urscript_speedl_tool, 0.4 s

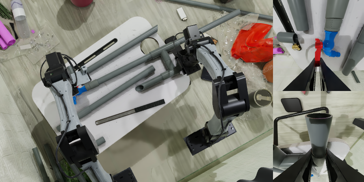R 192 1267 273, -23 96 -13, 44 -1 -90, 33. L -277 1234 179, -12 99 -3, 51 4 -86, 12. Camera 1285, 0 99 14, 100 0 0

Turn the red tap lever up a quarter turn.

speedl(in_tool([0.000, 0.000, 0.000, 0.00, 0.00, 0.00]), a=5) # right
rq_move(255) # right
speedl(in_tool([0.022, 0.004, -0.023, 0.05, -0.68, -0.04]), a=5) # left
rq_move(255) # left
